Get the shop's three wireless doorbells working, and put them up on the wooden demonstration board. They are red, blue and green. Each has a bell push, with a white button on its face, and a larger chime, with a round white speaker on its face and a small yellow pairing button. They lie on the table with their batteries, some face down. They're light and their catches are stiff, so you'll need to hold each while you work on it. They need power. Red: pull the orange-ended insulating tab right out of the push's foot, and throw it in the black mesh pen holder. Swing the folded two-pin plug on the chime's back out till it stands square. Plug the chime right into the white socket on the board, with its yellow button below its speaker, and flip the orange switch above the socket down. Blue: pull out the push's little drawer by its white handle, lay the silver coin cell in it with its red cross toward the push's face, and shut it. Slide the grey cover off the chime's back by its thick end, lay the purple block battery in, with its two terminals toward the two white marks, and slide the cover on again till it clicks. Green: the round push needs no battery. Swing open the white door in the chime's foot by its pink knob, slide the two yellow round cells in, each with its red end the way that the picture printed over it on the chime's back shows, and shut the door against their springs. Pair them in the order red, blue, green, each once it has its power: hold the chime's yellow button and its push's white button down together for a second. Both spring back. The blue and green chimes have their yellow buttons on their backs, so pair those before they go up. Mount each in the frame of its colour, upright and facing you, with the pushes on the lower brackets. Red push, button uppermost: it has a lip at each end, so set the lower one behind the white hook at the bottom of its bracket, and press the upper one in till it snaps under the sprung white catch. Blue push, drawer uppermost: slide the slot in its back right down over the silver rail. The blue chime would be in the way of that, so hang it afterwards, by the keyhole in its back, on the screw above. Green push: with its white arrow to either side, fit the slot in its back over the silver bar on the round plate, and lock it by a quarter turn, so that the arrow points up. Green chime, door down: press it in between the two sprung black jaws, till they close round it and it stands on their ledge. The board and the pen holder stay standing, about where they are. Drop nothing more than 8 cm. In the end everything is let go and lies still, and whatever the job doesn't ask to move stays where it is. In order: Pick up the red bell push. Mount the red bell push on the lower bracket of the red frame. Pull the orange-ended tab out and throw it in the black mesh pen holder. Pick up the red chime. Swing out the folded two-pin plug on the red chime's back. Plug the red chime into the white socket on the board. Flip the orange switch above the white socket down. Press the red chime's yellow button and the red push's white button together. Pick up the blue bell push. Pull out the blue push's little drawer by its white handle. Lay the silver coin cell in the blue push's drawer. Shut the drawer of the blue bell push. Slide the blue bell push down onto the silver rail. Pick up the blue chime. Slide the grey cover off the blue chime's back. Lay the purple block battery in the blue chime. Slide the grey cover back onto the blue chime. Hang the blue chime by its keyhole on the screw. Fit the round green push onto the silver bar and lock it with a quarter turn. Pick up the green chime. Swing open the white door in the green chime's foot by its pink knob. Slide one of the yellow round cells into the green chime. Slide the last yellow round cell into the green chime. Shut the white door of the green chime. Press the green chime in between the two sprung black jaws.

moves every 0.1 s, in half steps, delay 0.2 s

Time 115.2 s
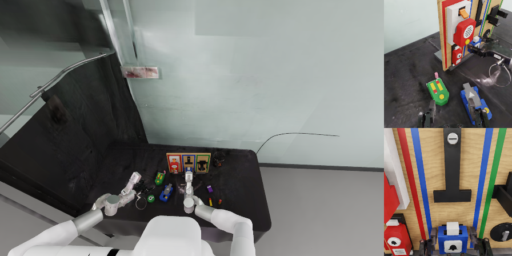C547 R501776405499515599600500501055e566734304 L442759371553549569579500439057e362693270

R499498488 L499504490507508514511
R499498478 L499506482516516527511
R500498462 L504520474525528547507
R501498450 L508534469530536560500
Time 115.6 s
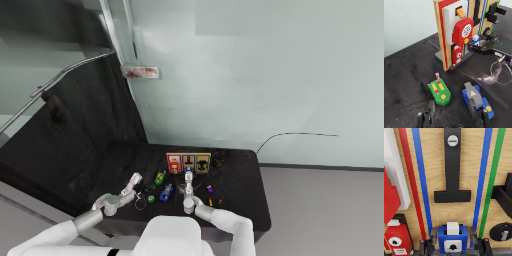C547 R501776404499514599600500501055e566734304 L442759371553550569576508436063e362692270

R500502464 L514536471532540562500
R499504486e505512484 L520532475532542560500
R500504496e501514484 L520532475528542560500
R502504498 L523532477528542560500
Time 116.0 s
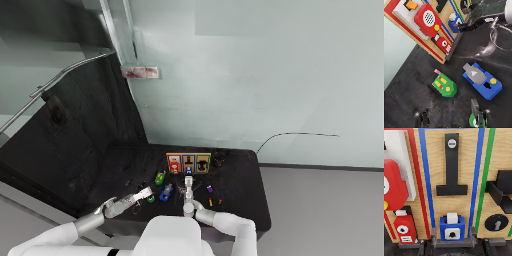C547 R501775398499514599600500501055e569735302 L443765366547556568543552426067e362693270

R500504498 L523530479528544560500
L525528478526546559500
L523526481526548559500
L523526483524548559500
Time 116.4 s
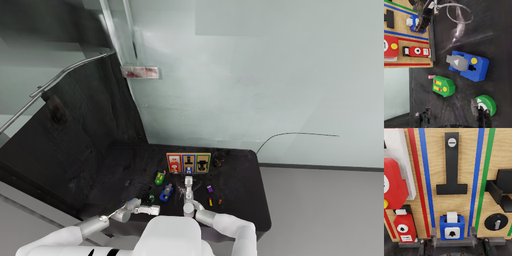C547 R501775397499514599600500501055e569736300 L447772361541563566489575435067e363699271

L525526480522550559500
Re499510486 L527524482522552559500
Re499512486 L527524482522552557500
R502502498 L527522484520554557500
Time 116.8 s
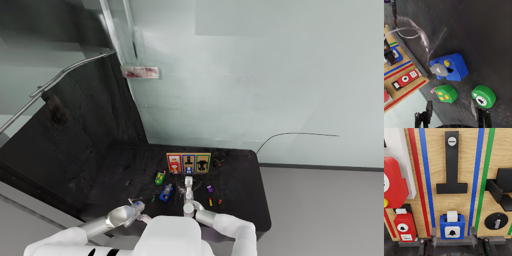C547 R501775397499514599600500501055e569736300 L450778358534569564436567462067e365704273

R500500500 L525522484518554557500
L525520488518554557500
L525518488515554553500
L528516492513554551500
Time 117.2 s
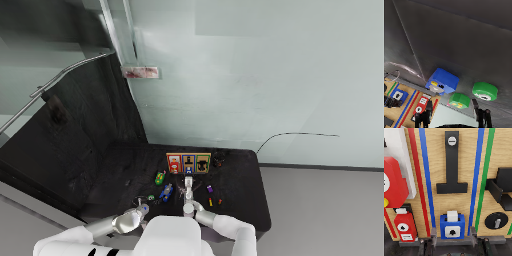C547 R501776397499515599600500501055e569737299 L453783354528574562406534502067e368710277

L522512499508538538500
Re499510488 L520508503505524522500
Re499510488 L512504503502512508500
L506502500
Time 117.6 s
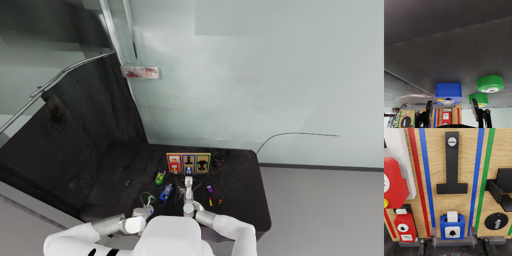C547 R501775397499514599600500501055e569738299 L457786353523577559406501534067e371714282

L504500498
hold
hold
hold
